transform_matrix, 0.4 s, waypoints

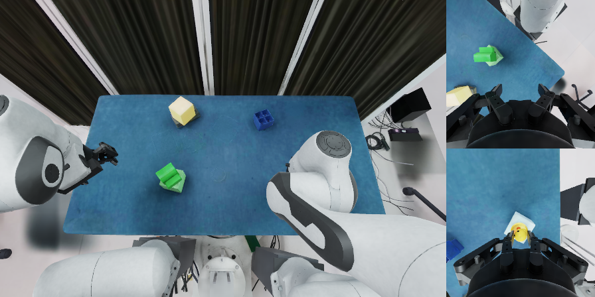R 303 -181 115, -2 0 -100, -100 4 2, 31. L 240 389 246, 0 0 -100, -70 71 0, 85. Camera 114 21 851, 37 4 -93, 12 -99 0
right matrix: -0.042 -0.999 -0.025 0.303 -0.999 0.042 0.004 -0.181 -0.003 0.025 -1.000 0.115; gripper: 0.031
left matrix: -0.711 -0.703 -0.004 0.240 -0.703 0.711 -0.003 0.389 0.005 0.001 -1.000 0.246; gripper: 0.085

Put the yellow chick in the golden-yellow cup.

right matrix: -0.046 -0.999 -0.002 0.308 -0.999 0.046 -0.002 -0.184 0.002 0.002 -1.000 0.114; gripper: 0.000
left matrix: -0.708 -0.706 -0.006 0.241 -0.706 0.708 0.003 0.390 0.002 0.006 -1.000 0.246
